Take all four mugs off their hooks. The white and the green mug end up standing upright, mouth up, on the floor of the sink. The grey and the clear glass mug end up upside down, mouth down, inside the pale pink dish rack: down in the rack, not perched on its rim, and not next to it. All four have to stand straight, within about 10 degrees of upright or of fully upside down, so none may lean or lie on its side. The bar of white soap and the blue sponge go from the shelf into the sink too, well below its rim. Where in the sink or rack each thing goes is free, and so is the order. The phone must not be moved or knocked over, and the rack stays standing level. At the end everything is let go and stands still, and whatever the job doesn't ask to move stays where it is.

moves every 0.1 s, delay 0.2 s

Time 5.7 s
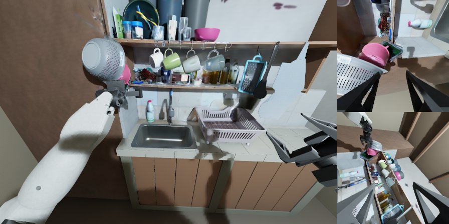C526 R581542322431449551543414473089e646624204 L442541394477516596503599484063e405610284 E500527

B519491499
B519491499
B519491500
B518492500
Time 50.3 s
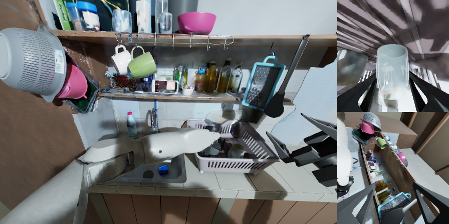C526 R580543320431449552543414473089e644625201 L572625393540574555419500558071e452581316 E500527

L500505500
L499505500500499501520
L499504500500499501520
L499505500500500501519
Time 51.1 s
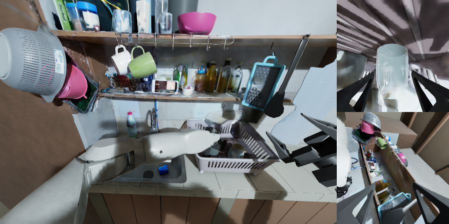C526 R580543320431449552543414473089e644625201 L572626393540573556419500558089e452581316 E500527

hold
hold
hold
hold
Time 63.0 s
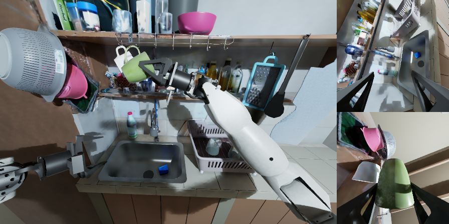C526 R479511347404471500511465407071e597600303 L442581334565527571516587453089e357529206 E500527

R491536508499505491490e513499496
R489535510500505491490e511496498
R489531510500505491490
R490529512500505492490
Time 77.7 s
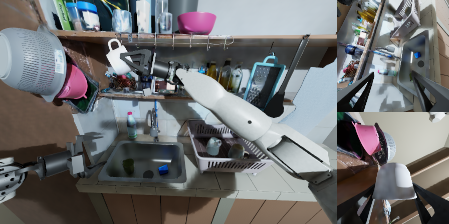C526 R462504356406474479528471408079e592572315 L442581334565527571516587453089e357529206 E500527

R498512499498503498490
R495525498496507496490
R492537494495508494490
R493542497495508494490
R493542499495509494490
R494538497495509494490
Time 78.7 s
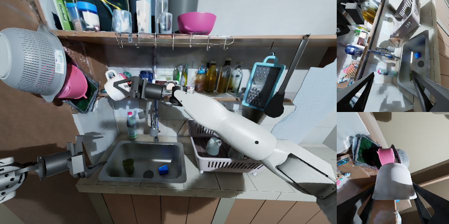C526 R456528355401487504501459409079e598583310 L442581334565527571516587453089e357529206 E500527

R500538507494513492490
R501536508493513492490
R501535509493513492490
R501536510493513491490
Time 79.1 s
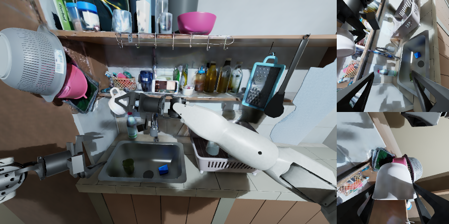C526 R455544358403500523480452414079e600588308 L442581334565527571516587453089e357529206 E500527

R501536510493513491490
R500535509493513491490
R500535509494513492490
R499536508494512492490
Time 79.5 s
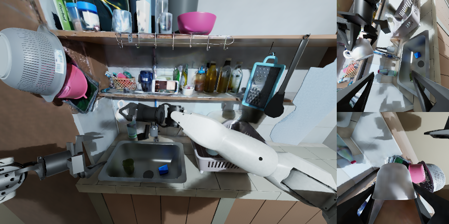C526 R457558364410515542457448426079e601590306 L442581334565527571516587453089e357529206 E500527

R497535506493512492490
R496535507493513491490e482512500
R496535508494513491490e480512500
R496535508493512492490
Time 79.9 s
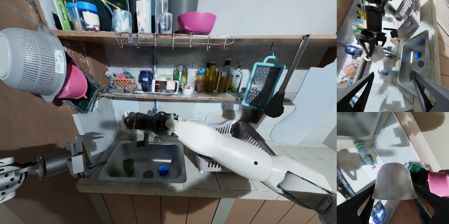C526 R459573369423531556437448442079e598593306 L442581334565527571516587453089e357529206 E500527

R498537509493513491490
R499536511493513491490
R497535510494513491490
R496535509494513491490
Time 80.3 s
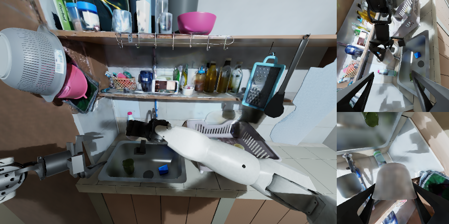C526 R460587374441546566421453462079e590597307 L442581334565527571516587453089e357529206 E500527

R496535509494513491490
R496535509493513491490
R497535509493513491490
R496535509494513491490
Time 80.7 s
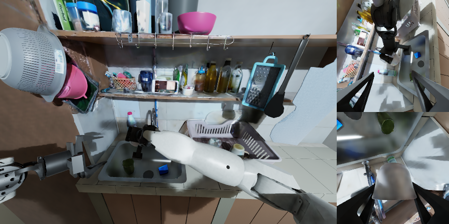C526 R461601378461559571410461483079e581599307 L442581334565527571516587453089e357529206 E500527

R496535509494513491490
R497535510494513491490
R497535510494513491490
R498535510494513490490
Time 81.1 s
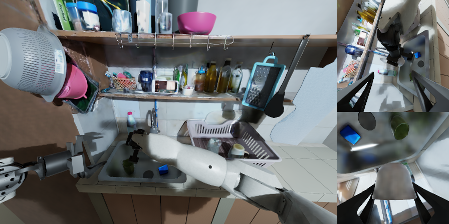C526 R462615383484569570404472506079e570600308 L442581334565527571516587453089e357529206 E500527

R497535509493513490490
R497534509494513490490
R497534508494511491490
R499535507495510492490
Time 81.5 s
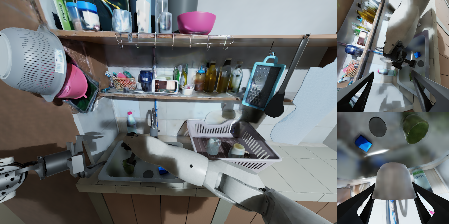C526 R463629388507577564405485527079e557600307 L442581334565527571516587453089e357529206 E500527

R502535506496508494490e475496496
R505536505497506494490e481497496
R509534506498504496490
R511531508500503497490
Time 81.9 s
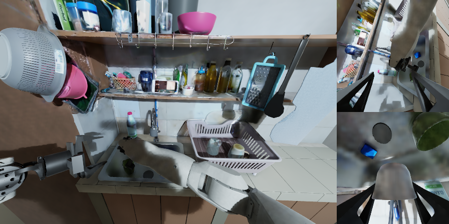C526 R464644391522580556409496541079e545600305 L442581334565527571516587453089e357529206 E500527

R512534505
R512537502
R512537500
R513532502
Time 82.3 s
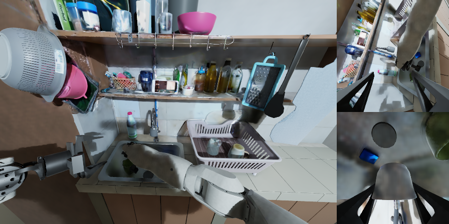C526 R468656394525580555410498544079e543602303 L442581334565527571516587453089e357529206 E500527

R511523502
R507518502
R505516502
R503515500
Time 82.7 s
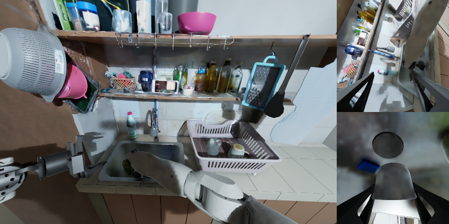C526 R471668394525580554410498544079e543606300 L442581334565527571516587453089e357529206 E500527

R503513500
R499507499e497498501
R497505499e496497501
R497503500
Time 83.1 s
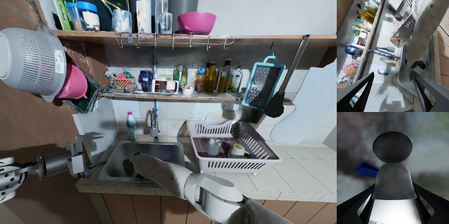C526 R474674395526580554411499545079e543608299 L442581334565527571516587453089e357529206 E500527

R498503502
R499505501
R500507500
R499506498
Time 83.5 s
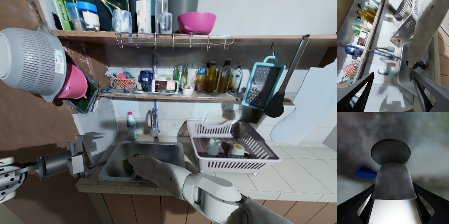C526 R473676395526580554410499544079e542608299 L442581334565527571516587453089e357529206 E500527

R498503498500499499514
R498503498499499499512
R499503498499499499512
R500502498
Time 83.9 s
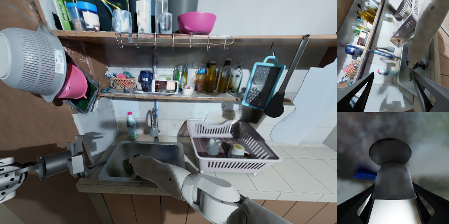C526 R473676395526580555411498545083e541608299 L442581334565527571516587453089e357529206 E500527

R500502498
R500502498
R500502499
hold
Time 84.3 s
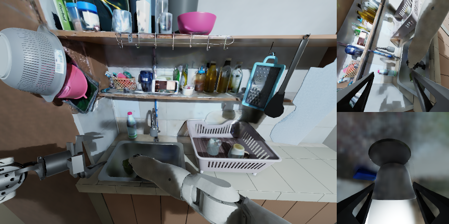C526 R473676395526580555410499544089e541608299 L442581334565527571516587453089e357529206 E500527

hold
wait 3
R501487500
R501474499
R500464499
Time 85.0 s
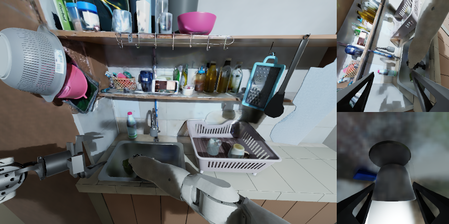C526 R473677395526580554410500544089e541607299 L442581334565527571516587453089e357529206 E500527

R504458503
R509459502
R510462500
R509463497500499501500
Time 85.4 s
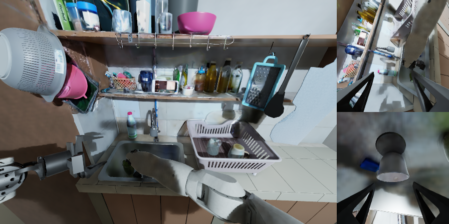C526 R472664393526580554410500544089e546605302 L442581334565527571516587453089e357529206 E500527

R508463496500499502500
R506464493498498506500
R505466491497496509500e532488510
R503474487495495513500e536492507
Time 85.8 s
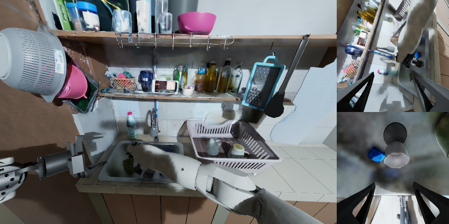C526 R474651390524581554409498542089e555602306 L442581334565527571516587453089e357529206 E500527

R503479487494494515500
R505482485494494515500 L505494510500498497500
R508484482494494513500 L511487521501496495500
R515482482497495510500 L516482528502495493500
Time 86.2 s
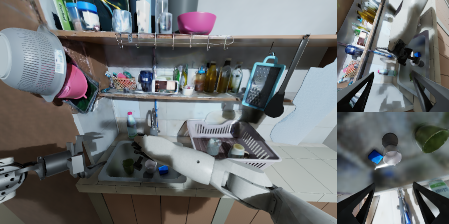C526 R473639385504587549408484536089e567600308 L442580335564527572517586453089e356530207 E500527

R520479483500496507500 L519483528502495492500
R526476486502497504500 L518484529501494492500
R528475489503498502500 L518483529501495493500
R529476490505499500500e536487500 L518482529501495492500
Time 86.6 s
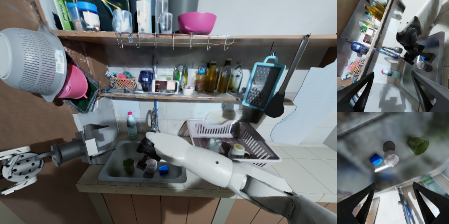C526 R477632377489588546408473530089e580602306 L447574345560520577527586456089e354541215 E500527

R530476491506500499500e536484501 L518482530501494491500
R531473493506500499500 L516484529501494491500
R520481498504501499500 L512489519500497493500
R520482497504501499500 L511488521500497492500
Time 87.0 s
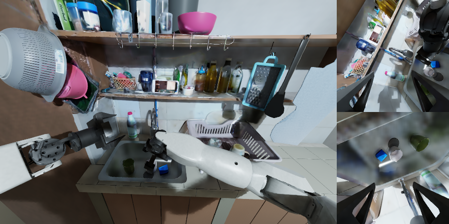C526 R487624372488585551408471526089e592599305 L452567357554514583539583460089e355557226 E500527

R523479494505500499500 L508487525498494491500
R515483493504499499500e521484501 L507487521499495492500
R521482497504501499500e524480501 L511487521499496490500
R526477497505501498500 L506486527497494487500
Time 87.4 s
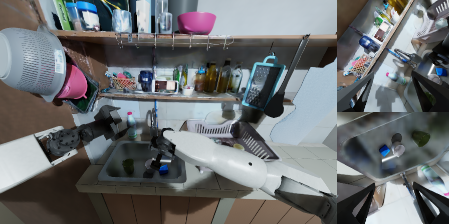C526 R494617369488583555407471524089e600595304 L455563366550510586550578462089e358570236 E500527

R530471493507500499500 L505482535495492483500
R530472493507500499500 L507484534494493482495
R531473493507500498500 L505485534494493482495
R531474492506500498500e531476493 L504485533494493483495e531538539
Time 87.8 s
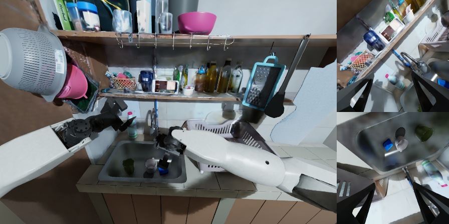C526 R503609367490579561407471522089e609589303 L456558376543507590567565463089e364582248 E500527

R530473492506500498500e531474493 L504485533494493483500e535536539
R530470494507500499500 L505487535493492481500e538533541
R530471493507500499500 L506490537492492480500e540528542
R530474491506500498500 L507486537492492480500e541523543
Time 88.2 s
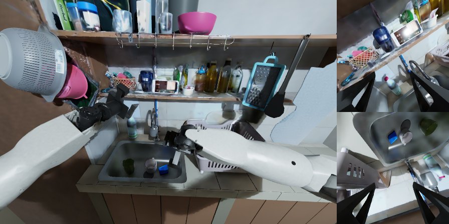C526 R513600364492574567406472519089e620583300 L456552389534506594583545467083e374593261 E500527

R528476492506500498500 L506483533494493482500
R519481496505501499500e519480492 L506487522496496488500
R516485496504501499500e517480493 L505492516497497491494
R514484496503500499500 L502494515497497492494e512498515
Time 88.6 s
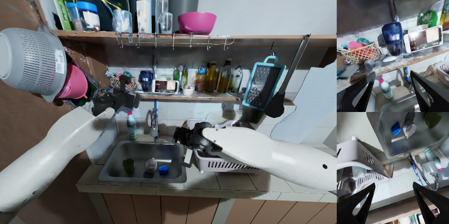C526 R523591360493569572405473517089e630578296 L457548402525508596594521473083e388601275 E500527

R513484495503499500500 L500494515497496492500e509495514
R512488497 L503492511498498494500
R510492497502500500500 L501492508500498496500
R507494497e508487497 L503496507499499496500
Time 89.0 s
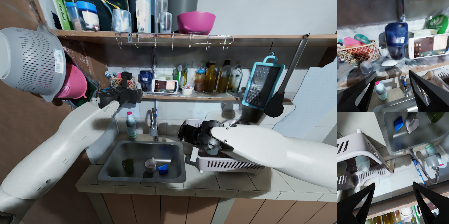C526 R528587359494566575405473516089e634572293 L457547407522511597597510477077e393601281 E500527

R505493497e507486497 L503498507498499496500e501493506
R507490499502501499500 L502497508498498496500e499490506
R507490499 L500493507499498497500
R506492498 L497492507500498497500
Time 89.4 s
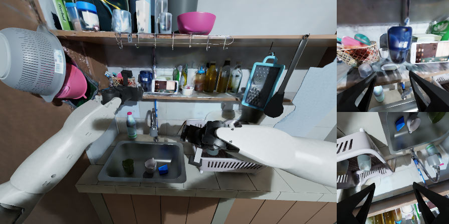C526 R530585358494565575405474515089e637570292 L459546410521512597598503479077e396600284 E500527

R505494498 L499496505
R504496499e505491497 L503499502
R502498499e504492498 L503500500e497495500
R501497500 Le496495500
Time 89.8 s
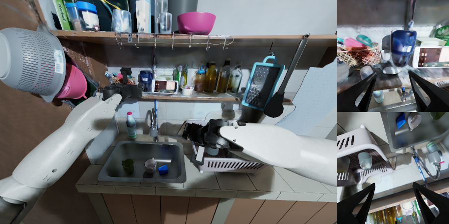C526 R532583358494564576405474515089e638568291 L457544413519512597598501481077e396598285 E500527

R500496500
R501497499 L498498500
hold
hold
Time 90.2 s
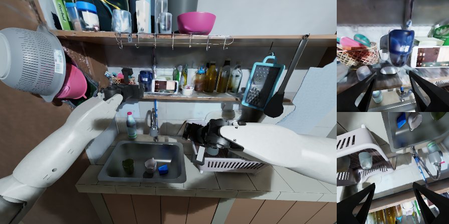C526 R532583358495564576405474515089e639567291 L458544413520512597598500480077e396598285 E500527

hold
hold
hold
hold
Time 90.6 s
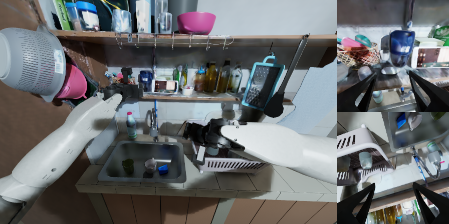C526 R532583357495564576405474515089e639566291 L458544413520512597598500480077e396597286 E500527

hold
L500502506496499501500
L499503511492499502500
L500500516489499503500
L503498516490500503500e502472517
L504497511494500501500e494472510
L500497508495500501500
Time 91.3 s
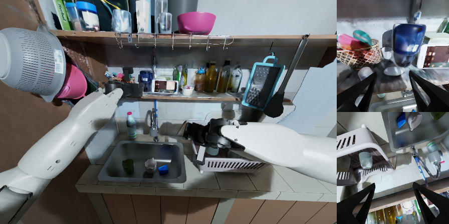C526 R533583357495564576405474515089e639566291 L457546417517524596598502483077e398594289 E500527

L491493509495498502500
L496501509494499502500e497479506
L503501506496501501500e493478503
L503499504497501501500
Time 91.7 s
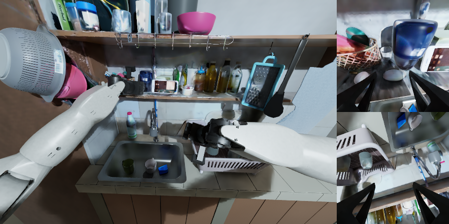C526 R532583357495564576405474515089e639566291 L456547421515532593599502483077e397586293 E500527

L494494505498499500500
L497501506496499500500e496481503
L502504505495500501500e494478502
L501497503
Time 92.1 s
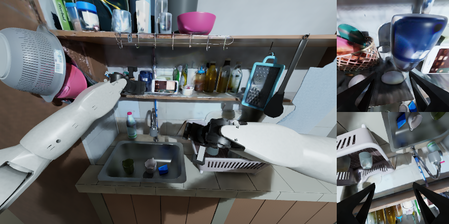C526 R532583357495564576405474515089e639566291 L458548423516538591598502482077e396580294 E500527

L496490501
L498497500
hold
hold
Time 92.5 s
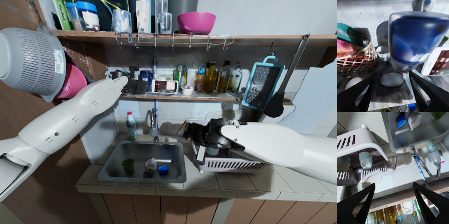C526 R533583357495564576405474515089e639566291 L458548424515540590598503482077e395575295 E500527

hold
L501503499
L501504499500502500500
L501506499e490490494
L499507499e489487494
L496504499
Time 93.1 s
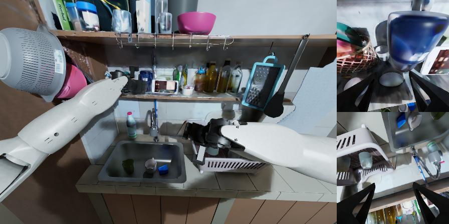C526 R533583357495564576405474515089e639566291 L459549424517540590598502480077e395574295 E500527

L500500500 B500500500
L500500500 B500500500
hold
L500497500
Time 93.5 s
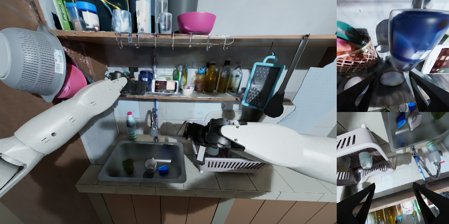C526 R533583357495564576405474515089e639566291 L458549424517540590598502481077e393573294 E500527

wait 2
L501502500
L501503500
L501504500
L500503500e491487495
L501503499e489484495
L497500499
L497499499
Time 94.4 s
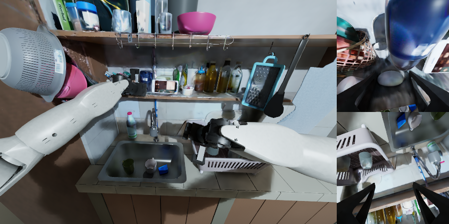C526 R533583357495564576405474515089e639566291 L459551424517540590598503480077e393572294 E500527

L499505500
L500507500e494492496
L500507500e493490496
L499505499
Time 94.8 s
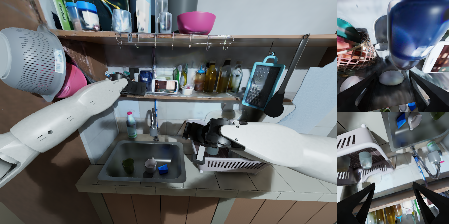C526 R533583357495564576405474515089e639566291 L459551424517540590598503481077e391569293 E500527

L498504499
L499506500
L499506500
L500507500e496495497
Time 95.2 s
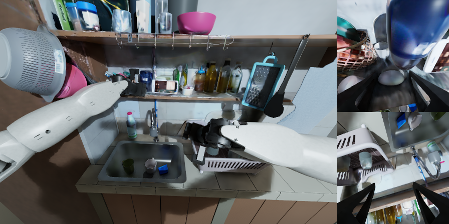C526 R533583357495564576405474515089e639566291 L459551424517540590598503480077e389567292 E500527

L500507499e496495497
L499506499
L499506499
L499506499
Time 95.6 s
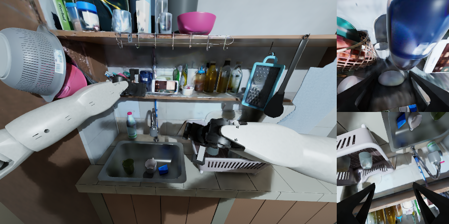C526 R533583357495564576405474515089e639566291 L459551424517539591598503481077e389565292 E500527

L499506499499501501471
L500506499499501501471
L501505499499501500483
L502505499499501500491
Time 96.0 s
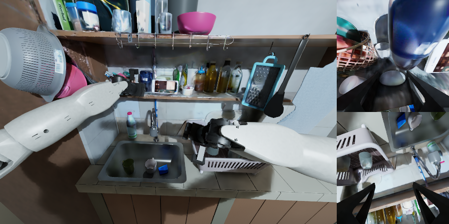C526 R533583357495564576405474515089e639566291 L458551424517538591598503481062e388565292 E500527

L502505500499500500491
L503505500499500500491
L502496498503500498490
L500488497506500497490
L502481494509499496490
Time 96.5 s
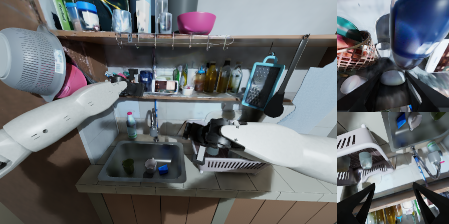C526 R533583357495564576405474515089e639566291 L458551424517538591598503481058e388565291 E500527

L503474491511497496490
L505472489511496497490
L505472489510497498490
L501476493507498499490
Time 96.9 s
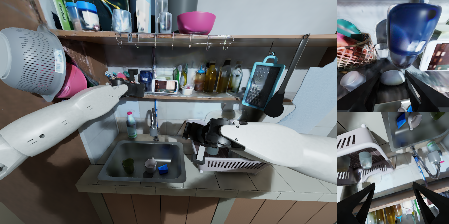C526 R533583357495564576405474515089e639566291 L460550421517531594598501482058e387567290 E500527

L497480498505498499490
L495483501504498499490
L495483501504499499490
L495484501504499499490
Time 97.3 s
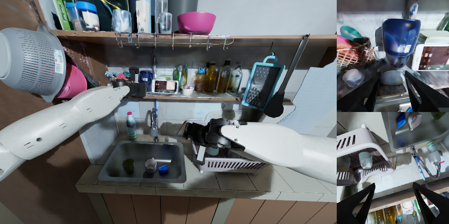C526 R533583357495564576405474515089e639566291 L462547419516527595599501483058e386567289 E500527

L495484501504499499490
L496487501
L498493500
L499496500
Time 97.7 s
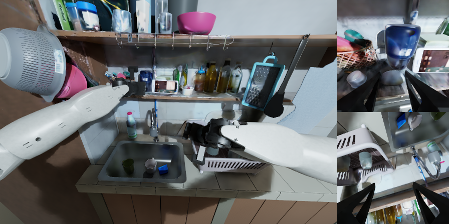C526 R533583357495564576405474515089e639566291 L461545419516525596599500484058e386567289 E500527

L499497500
hold
hold
hold
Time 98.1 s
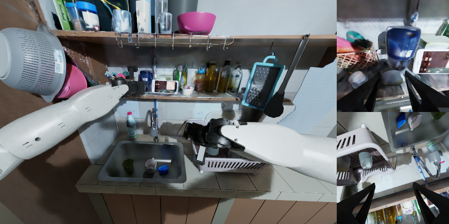C526 R533583357495564576405474515089e639566291 L461544419515524596599500484058e386567289 E500527

hold
L500501487
L500502474
L500504465499500500490
L499511465
L502521469495501502490
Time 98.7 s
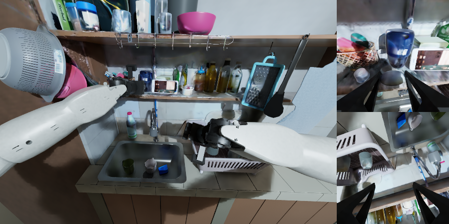C526 R533583357495564576405474515089e639566291 L461542413515523596599500484058e383567286 E500527

L504528473493502502490
L505533478492503503490e494511489
L505536481492503503490e495512490
L506541483490503503490
